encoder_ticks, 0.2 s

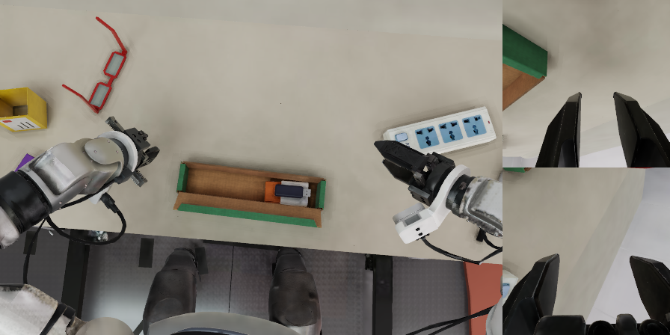R joints -108 -80 131 24 -21 -59 -31, 313 -179 152, 44 74 -51, 19 48 85, 52. L joints -111 83 -117 -17 81 -38 0, 296 175 82, 41 -21 -88, 64 76 12, 24. Camera 132 -12 852, 19 3 -98, 14 -99 0
821,1137,3540,2317,1807,1382,1699,52,790,2987,715,1852,2975,1611,2048,24

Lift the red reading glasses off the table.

821,1137,3540,2317,1807,1382,1699,52,822,3063,703,1865,3017,1680,2087,24
